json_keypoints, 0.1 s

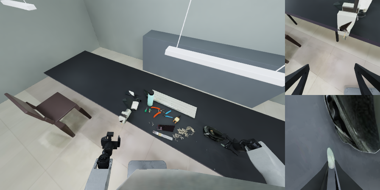R 266 -631 57, 11 9 -99, 63 -77 0, 11. L 328 299 136, 78 7 -62, -1 -99 -13, 89. Base. Camera 158 61 916, 60 0 -80, 0 -100 0
{"right": {"points": [252.2, -641.7, 175.9, 255.8, -619.3, 57.1, 275.6, -643.5, 57.2]}, "left": {"points": [234.5, 290.3, 211.2, 327.0, 244.7, 129.1, 328.5, 353.1, 143.4]}, "base": [0.0, 0.0, 0.000]}

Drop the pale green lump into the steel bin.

{"right": {"points": [250.3, -641.1, 177.7, 255.8, -621.1, 58.8, 271.8, -640.6, 58.9]}, "left": {"points": [234.4, 290.3, 211.2, 327.0, 244.7, 129.0, 328.5, 353.1, 143.3]}, "base": [0.0, 0.0, 0.001]}
